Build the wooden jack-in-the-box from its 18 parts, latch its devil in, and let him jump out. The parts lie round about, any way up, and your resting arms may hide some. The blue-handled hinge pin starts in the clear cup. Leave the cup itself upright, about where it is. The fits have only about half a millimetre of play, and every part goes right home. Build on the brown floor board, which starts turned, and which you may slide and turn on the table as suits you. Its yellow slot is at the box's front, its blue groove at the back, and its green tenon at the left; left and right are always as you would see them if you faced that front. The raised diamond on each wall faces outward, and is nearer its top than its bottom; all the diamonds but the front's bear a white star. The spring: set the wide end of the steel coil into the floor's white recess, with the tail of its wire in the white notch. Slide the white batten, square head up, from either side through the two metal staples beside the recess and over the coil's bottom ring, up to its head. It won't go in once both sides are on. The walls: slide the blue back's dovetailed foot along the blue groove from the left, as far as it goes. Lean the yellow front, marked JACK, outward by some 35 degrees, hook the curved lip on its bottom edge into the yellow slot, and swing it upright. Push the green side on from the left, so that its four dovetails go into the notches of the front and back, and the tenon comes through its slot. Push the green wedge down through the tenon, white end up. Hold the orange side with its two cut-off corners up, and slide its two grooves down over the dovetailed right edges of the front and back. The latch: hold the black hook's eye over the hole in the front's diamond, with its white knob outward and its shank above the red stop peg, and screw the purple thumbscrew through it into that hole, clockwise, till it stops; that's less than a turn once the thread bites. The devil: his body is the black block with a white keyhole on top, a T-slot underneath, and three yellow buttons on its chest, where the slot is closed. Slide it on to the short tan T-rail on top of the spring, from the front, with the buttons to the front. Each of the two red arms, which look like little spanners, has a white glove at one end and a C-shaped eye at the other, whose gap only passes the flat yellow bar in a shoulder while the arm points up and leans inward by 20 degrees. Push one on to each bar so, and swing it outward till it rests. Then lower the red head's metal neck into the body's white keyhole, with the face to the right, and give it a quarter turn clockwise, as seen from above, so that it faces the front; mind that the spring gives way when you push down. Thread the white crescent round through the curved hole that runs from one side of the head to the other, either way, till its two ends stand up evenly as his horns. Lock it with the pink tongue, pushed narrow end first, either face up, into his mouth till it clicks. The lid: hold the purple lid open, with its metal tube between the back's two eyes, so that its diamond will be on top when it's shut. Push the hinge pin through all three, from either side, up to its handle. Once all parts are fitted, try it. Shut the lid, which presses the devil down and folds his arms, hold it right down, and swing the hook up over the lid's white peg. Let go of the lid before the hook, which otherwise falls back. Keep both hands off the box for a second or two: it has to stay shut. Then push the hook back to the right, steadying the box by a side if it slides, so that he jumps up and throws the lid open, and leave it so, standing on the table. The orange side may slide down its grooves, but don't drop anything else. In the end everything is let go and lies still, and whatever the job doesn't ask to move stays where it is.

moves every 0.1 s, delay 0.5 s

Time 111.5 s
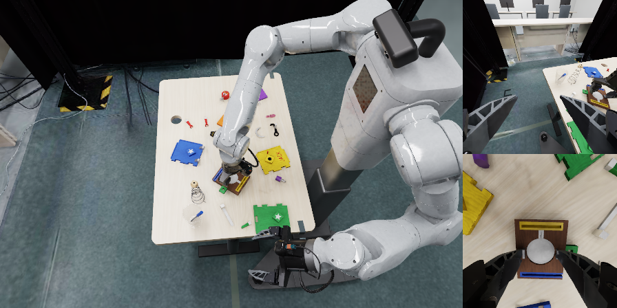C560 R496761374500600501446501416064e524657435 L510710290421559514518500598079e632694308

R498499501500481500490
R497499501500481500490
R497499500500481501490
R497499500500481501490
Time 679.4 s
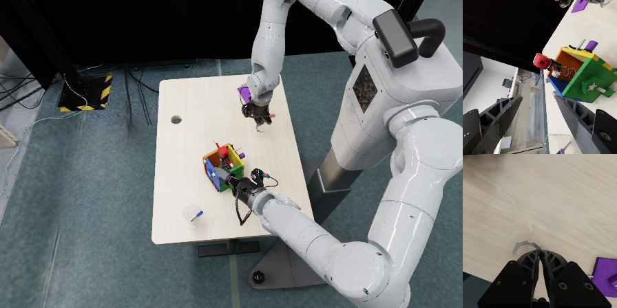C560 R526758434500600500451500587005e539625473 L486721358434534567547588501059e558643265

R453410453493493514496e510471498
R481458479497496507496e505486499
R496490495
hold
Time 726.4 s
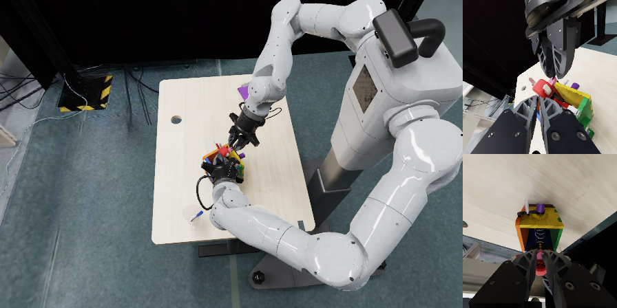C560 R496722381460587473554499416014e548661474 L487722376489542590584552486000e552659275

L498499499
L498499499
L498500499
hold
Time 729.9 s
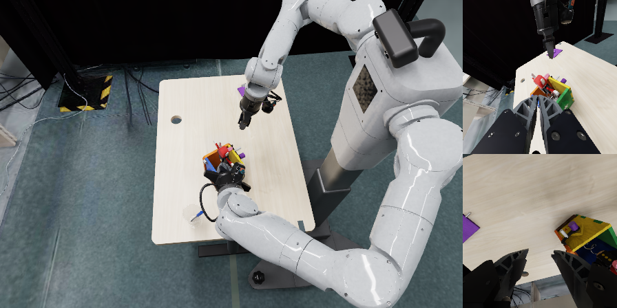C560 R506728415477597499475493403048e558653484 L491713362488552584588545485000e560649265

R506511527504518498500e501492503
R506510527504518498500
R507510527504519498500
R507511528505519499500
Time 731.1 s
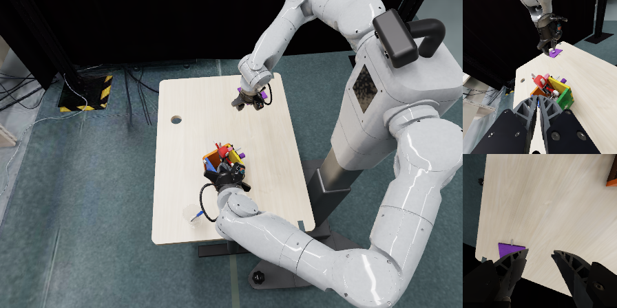C560 R512740445494597524413507451048e562651487 L491713362488552584588545485000e560649265

R508512527507518501500
R508512526507517502500
R509511525507517502500
R508511524507516502500
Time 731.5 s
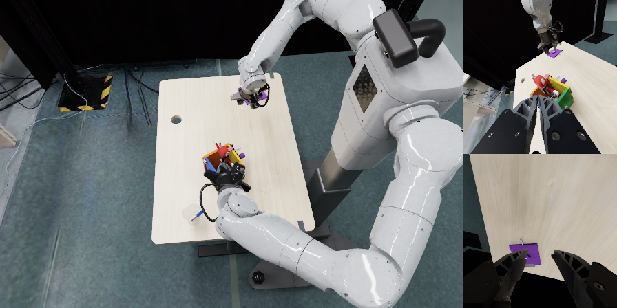C560 R515744456501595532403509476048e562650487 L491713362488552584588545485000e560649265

R507510521506513503500
R506508516505510502500
R505506513504508501500e501505499
R503505511504507502500e508513499
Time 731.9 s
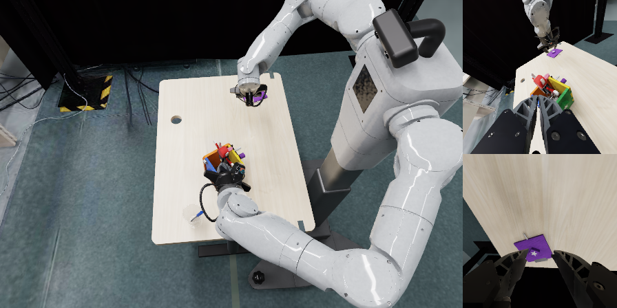C560 R517748466507591540400506503048e562651486 L491713362488552584588545485000e560649265

R503504509503506502500
R507506506502506500500
R505505506502505500500
R504504503501503500500
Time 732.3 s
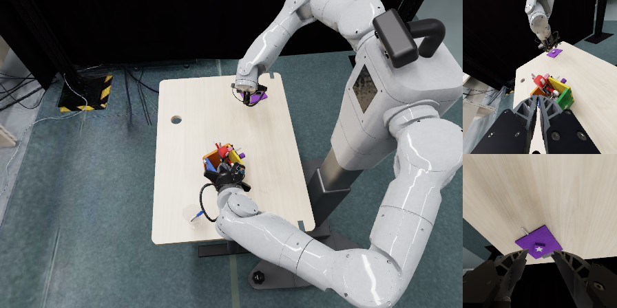C560 R519751474511588546402502520048e563653486 L491713362488552584588545485000e560649265

R503503504501503501500
R502502505501503501500
R503503504501504501500
R502502504502503501500
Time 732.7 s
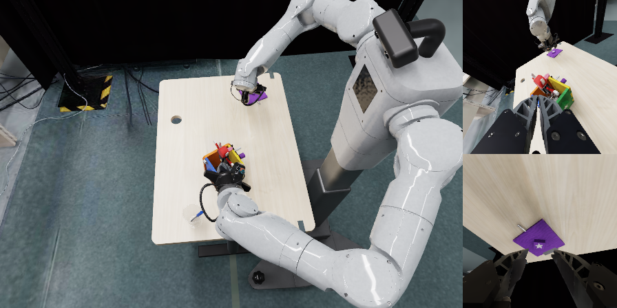C560 R519752478513586549404499528048e566659485 L491713362488552584588545485000e560649265

R503502501
R502501501
hold
hold
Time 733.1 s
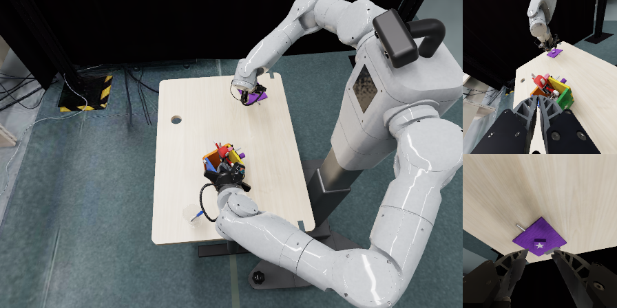C560 R520753479514586549405497532048e568662485 L491713362488552584588545485000e560649265

hold
hold
hold
hold
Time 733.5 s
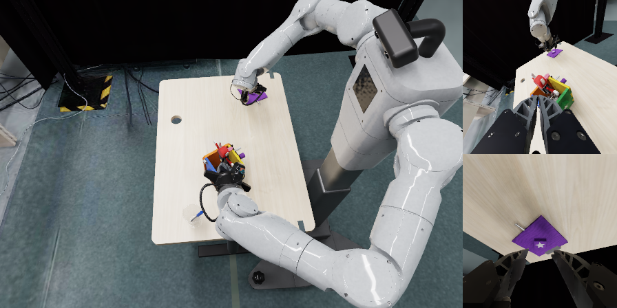C560 R520754480514586550406496533048e569663484 L491712362488552584588545485000e560649265

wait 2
R501506503
R502511507500500500500
R504515510
R505515511500501499500
R505514509
R503510506
R502508504e497499499
R501507504e496499500
R501505506
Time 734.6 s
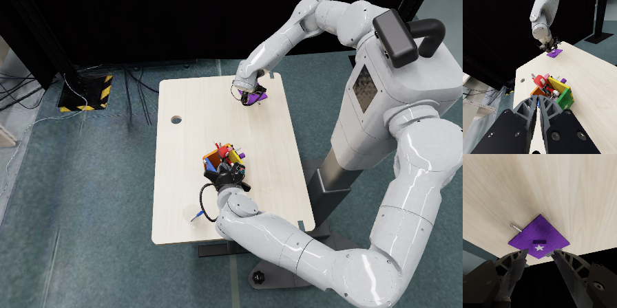C560 R521758483514586550406496534048e570665484 L491712362488552584588545485000e560649265

R502505505
R502505503
R502504502
R501504503
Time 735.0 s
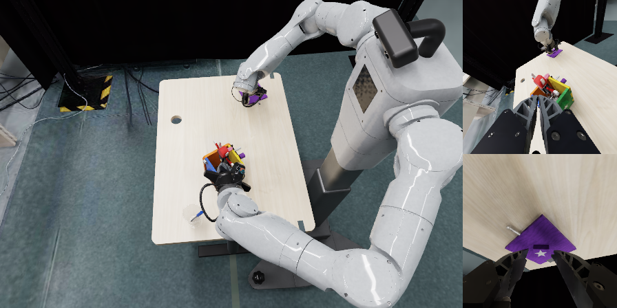C560 R522762484515586549406497534048e570666483 L491712362488552584588545485000e560649265

R501505503
R501503502
R501502500499500499460
R500501500499500499460
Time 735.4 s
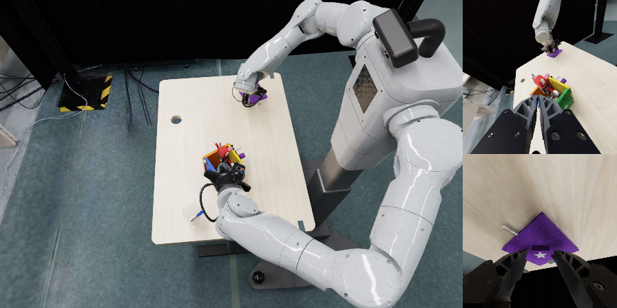C560 R522764486515585550406496534048e570666483 L491712362488552584588545485000e560649265

R500500500500500500466
R500500500500500500471
R500500500500500500471
R500500501500500500471
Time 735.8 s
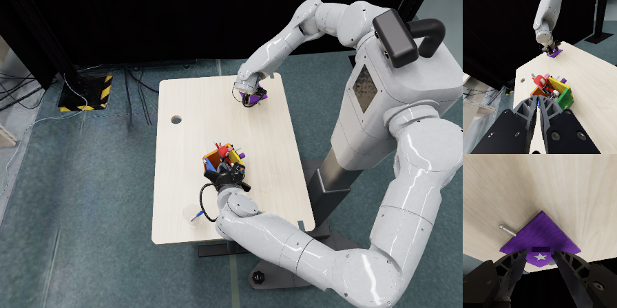C560 R523765487515585550406497534041e571667483 L491712362488552584588545485000e560649265

hold
hold
hold
hold
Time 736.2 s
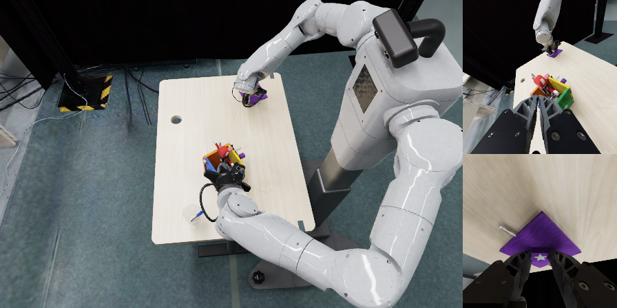C560 R523765487515586549406497534030e571666483 L491712362488552584588545485000e561649265

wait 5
R500493500 L505490500
R500487500 L510480500
R499475500 L512474501500500500524
R499467500 L512474501500500500524
R497463500 L507484501500501501517
R498463500 L502494501
R498467500
R498467501
R499465500e497469508
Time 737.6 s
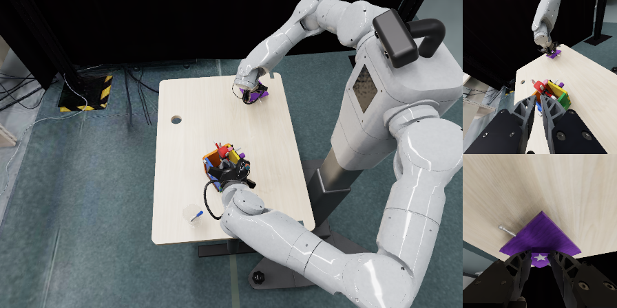C560 R523759487516586549406498535030e571662485 L494705361488553584588544485014e564647262

R498466500
R496467502
R496470501
R497473500
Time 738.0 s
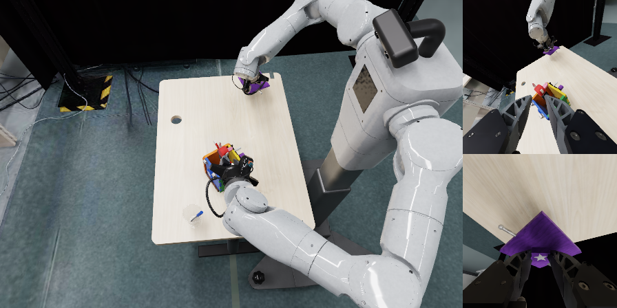C560 R523745487516586549406498534030e572653489 L496703362488553584588545485023e565645261

R496478500
R496482500
R497485499
R497488499
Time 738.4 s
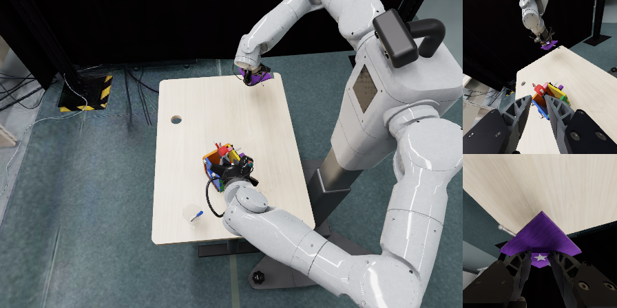C560 R523732487516586549406499534030e571642492 L496703362488553584588545484023e565645261

R497490499
R498492499
R499493498
R499493498
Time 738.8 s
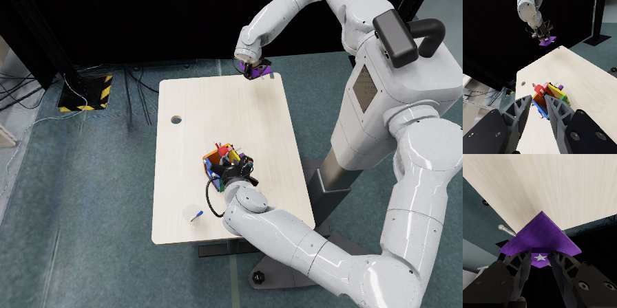C560 R523725487516586548406499534030e571635493 L496703362488553584588545484023e565645261

R499493498
R499494498
R499495499
R499497499
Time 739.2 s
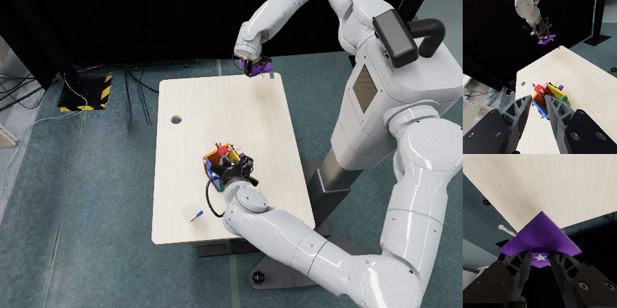C560 R523722487516586548406498534030e571632493 L496703362488553584588545484023e565645261

R499499498
R500500498
hold
hold
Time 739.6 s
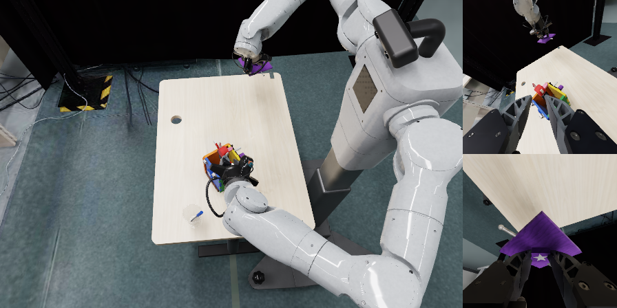C560 R523720487515586548406498534030e571630493 L496703362488553584588545484023e565645261

hold
R500500500500500500490 L505499501499502501500e501498499
R500500500 L518497502494507505500e504491496
L535495502488513509500e507483493
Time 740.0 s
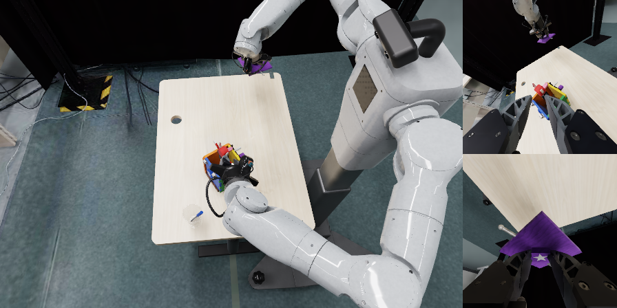C560 R523719487515586548406498534030e571630493 L496703362488553584588545484023e565645261

L547492502485518512500e511477492
L552492500483520515500e513475491
L551493497483519516500e516476491
L546493496486516515500e517480492
L536494497489513513500e515485494
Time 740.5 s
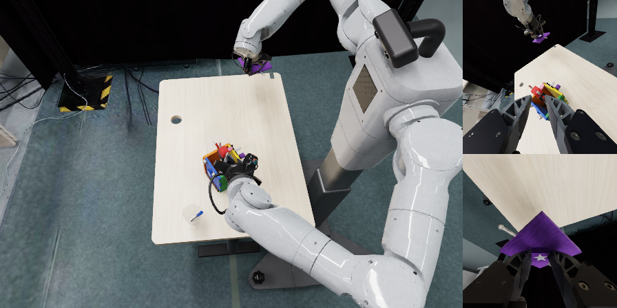C560 R523719487515586548406498534030e571630493 L501702362491558581584548475023e566643260

L522496498493508508500e510492496
L509498499498503503500e505497498
L502500499
hold
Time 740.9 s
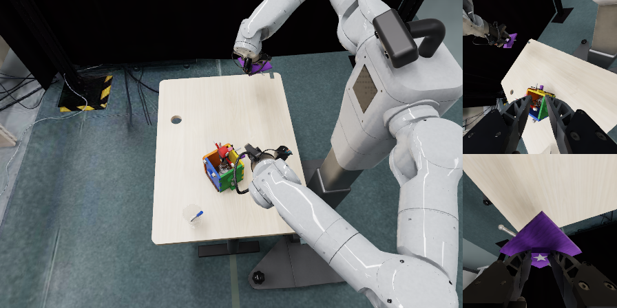C560 R522719487515586548406498534030e571630493 L520700361496574567561554443023e571634257

hold
hold
hold
R499500498500499500490e499500500
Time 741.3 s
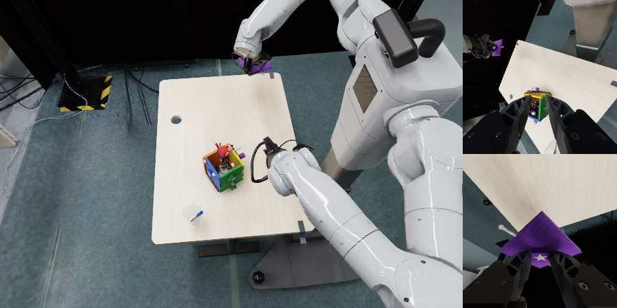C560 R522719487515586548406498534030e571630493 L528698361495579561550555433023e574631256

R495499494499496500490e498500499
R490499488497490499490e496500499
R485500480495486498490e494501498
R482501472493482498490e492502498
R480502464491478499490e491502497
R480503456489476499490e491503497
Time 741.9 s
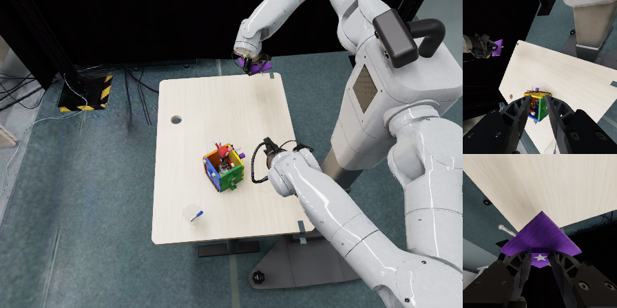C560 R522719486515586548406498533030e571630493 L528698361495579561550555433023e574631256

R480502446487474499490e489506496
R482503437484472499490e488508496
R486502429482470499490e489510495
R491500424481470500490e489512495
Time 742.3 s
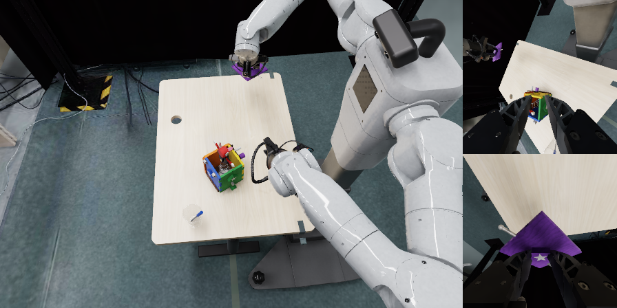C560 R515719478507590543401502511030e568630492 L528698360495579561550555433023e574631256

R497497418479470500490e490514495
R505492416477471500490e491516495
R510487417476473501490e493517495
R516482422476475501490e495517496
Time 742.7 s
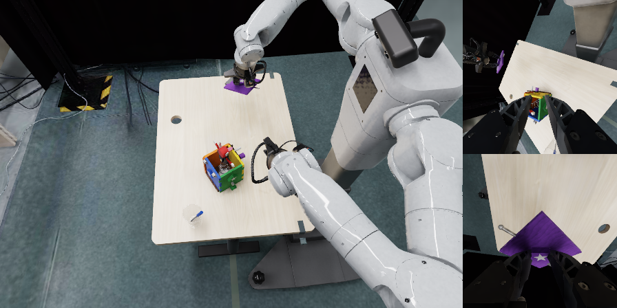C560 R507720455494597524404501472030e564633490 L528698360495579561550555433023e574631256

R520478428477477501490e496517496
R521475436478480501490e497517496
R522473445479482501490e499516496
R520474455482485501490e500514497
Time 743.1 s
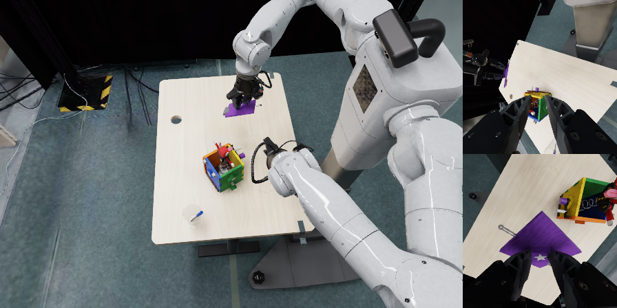C560 R506717421490599489425485436030e560638488 L528698360495579561550555433023e574631256

R518478466486489500490e500511497
R514482476489492500490e501508498
R508489486493495500490e501505499
R503496494497498500490e500502500
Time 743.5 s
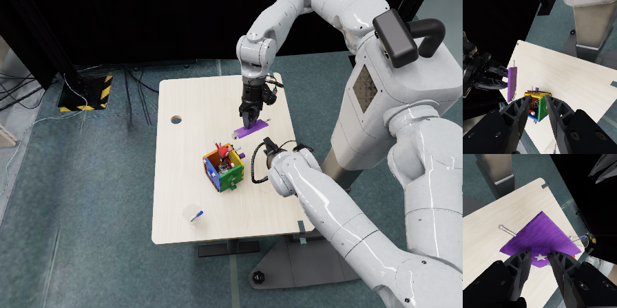C560 R513707393498589455449461424030e559644487 L528698360495579561550555433023e574631256

R501499498
hold
hold
hold
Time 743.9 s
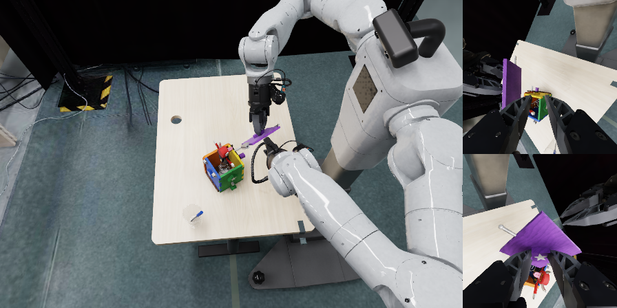C560 R519699381505580440460446426030e559648486 L528698360495579561550555433023e574631256

R501507494
R502514489
R504519485
R503519485
R503517487
R502514489
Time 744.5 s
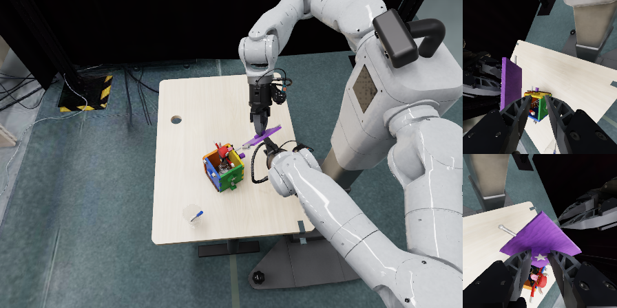C560 R520699380505579438461445426030e559649486 L528698360495579561550555433023e574631256

R502511491
R502506495
R502505496
R500506496
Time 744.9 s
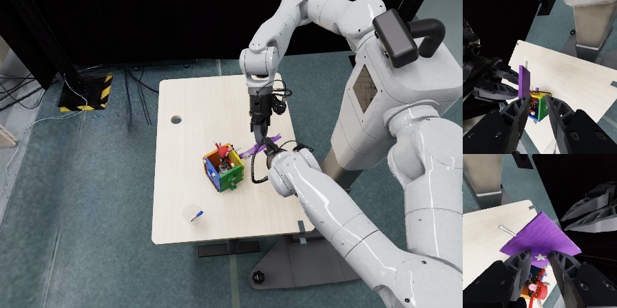C560 R520705374505579438461445426030e556653483 L528698360495579561550555433023e574631256

R501506495
R501506496
R501505496
R501505497
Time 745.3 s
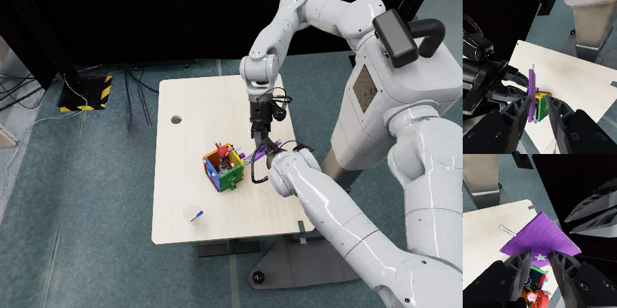C560 R521709372505579438461445426030e555656481 L528698360495579561550555433023e574631256

R501505496
R501504497
R501502498
hold
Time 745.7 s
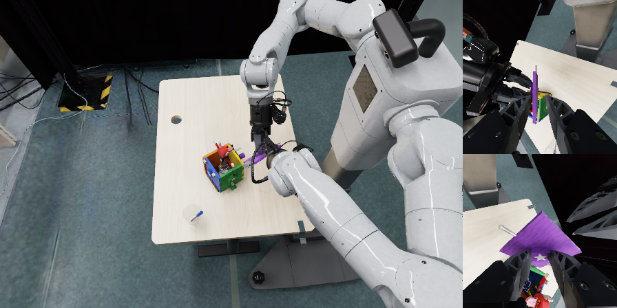C560 R521711370505579438461445426030e554657480 L528698360495579561550555433023e574631256

hold
hold
hold
hold
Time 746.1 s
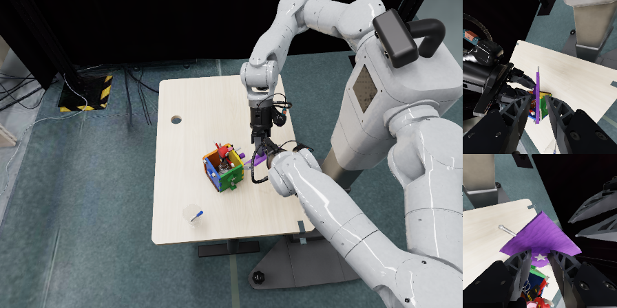C560 R521712369506579438461445426030e553658479 L528698360495579561550555433023e574631256

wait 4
L499504503
L499508507
L500512509499500499500
L500513509
L500511508
L501507505
L501506504
L500506504
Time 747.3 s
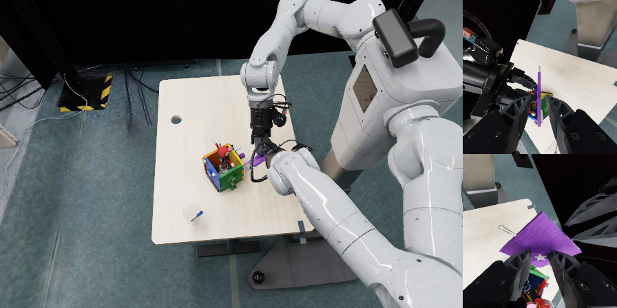C560 R521712369506579438461445426030e553658479 L527700362495579561550555433023e572631256

L500506504
L500505504
L501504503
L501504502
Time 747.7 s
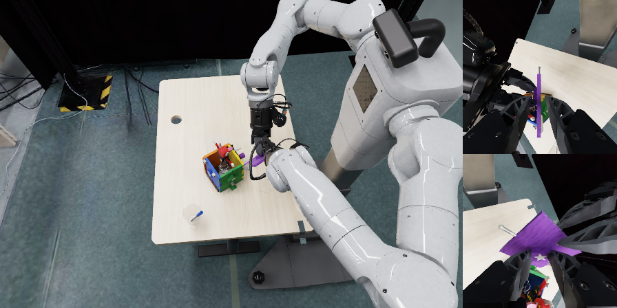C560 R521712369506579438461445426030e553658479 L527704365495579561550555433023e568632258

L500505503
L500505503
L501503501500499500477
L501501500500499500477
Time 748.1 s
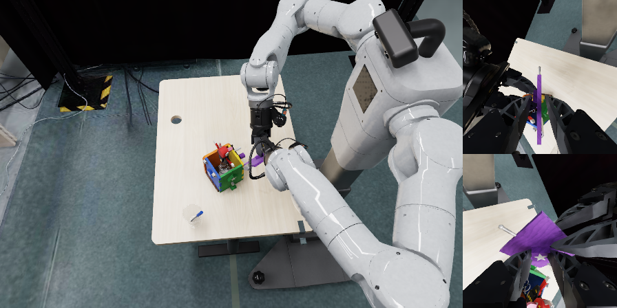C560 R521712369506579438461445426030e553658479 L527705366495579561550554433023e566632259

L501500500500500500489
L501500501500500500494
L501500501500500500494
L501500501500501500494
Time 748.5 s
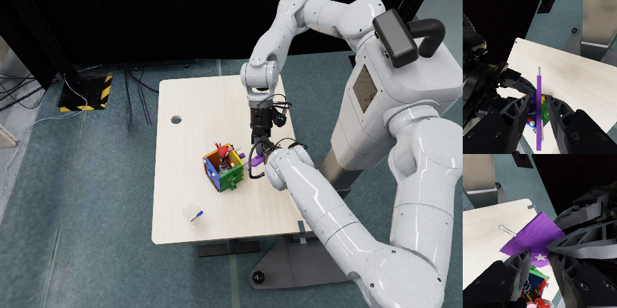C560 R521712369506579438461445426030e553658479 L527707367495579561550555433017e565633259

hold
hold
hold
hold
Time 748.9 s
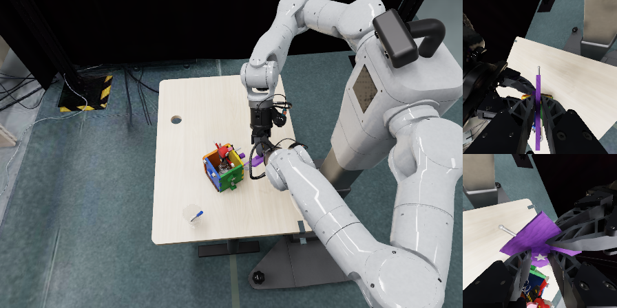C560 R521712369506579438461445426030e553658479 L527707367494580560551554433007e566633259

R500500500500500500514
R500500500500500500510
R500500500500500500508
hold
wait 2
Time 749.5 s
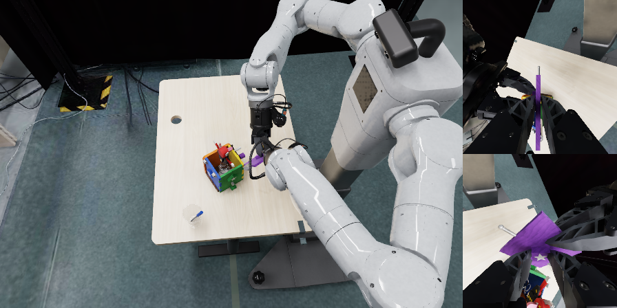C560 R521712369506579438461445426030e553658479 L527707367494580560551554433007e565633259

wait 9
R500498502
R500495504
R499489509
R498485512
R496483513
R497483513
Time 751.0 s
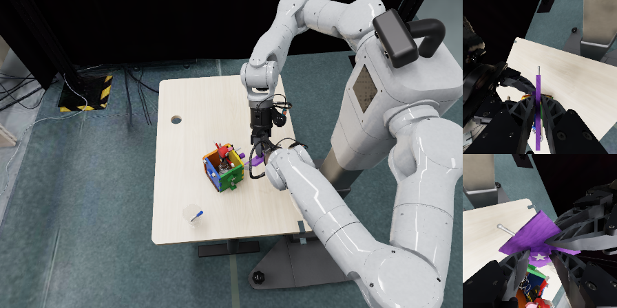C560 R521712369506579438461445426039e554658479 L527707367495580560550554433007e565633260

R497487510
R498492507
R499496503
R499498501
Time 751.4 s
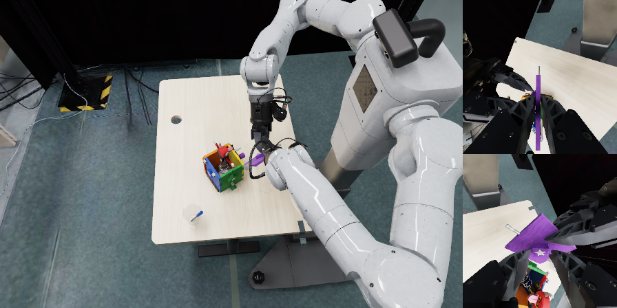C560 R521708372506579438461445426039e555655481 L527707367495580560550554433007e565633260

hold
hold
L499501500502498499494
L499502499503497497494
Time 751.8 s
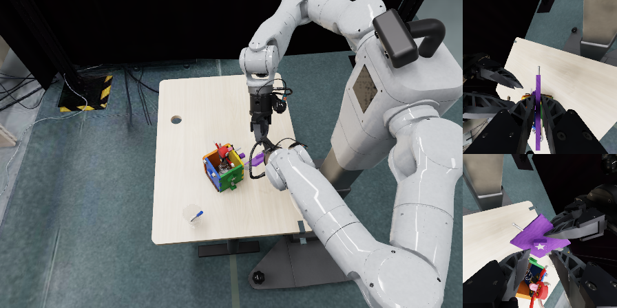C560 R521704376506579438461445426039e557652484 L527707367495580560550554433007e565633259

L498505497506495494494
L496507496509493492494
L495510495511492490494
L495510495511492489494
L495511494511492489494
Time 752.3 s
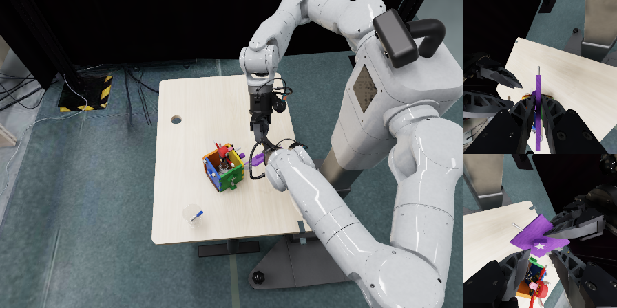C560 R520704376506579438461445426039e557652484 L527707367495579562552555434007e566633259

L494511494511492489494
L495511494510493488494
L496510494509494490494
L496508496507495492494
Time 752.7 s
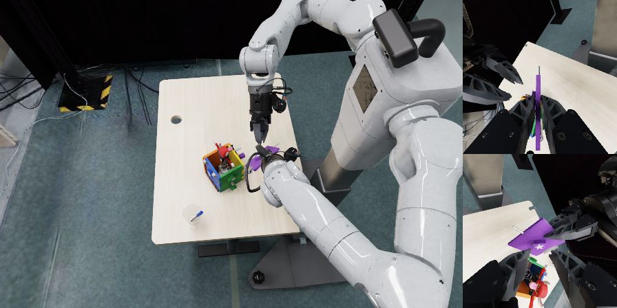C560 R520703376506579438461445426039e557652484 L526709367498570572564556448007e569636258

L498507497505497493494
L498505498505498494494
L498506498505497494494
L498506498504498495494
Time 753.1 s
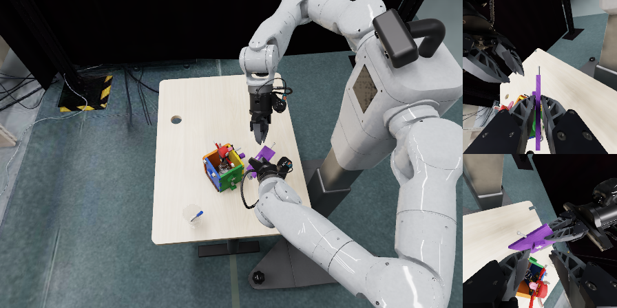C560 R520703376506579438461445426039e557652484 L524712365500557582577552463007e571639257

L499504498504498496494
L499504498503498496494
L499503499502499497494
hold
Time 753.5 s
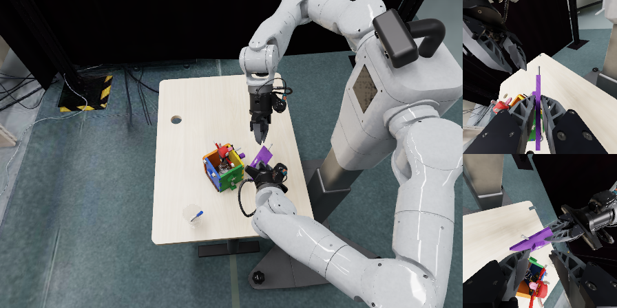C560 R520703376506579438461445426039e557652484 L523714364501550586584547472007e570641258

hold
hold
hold
hold
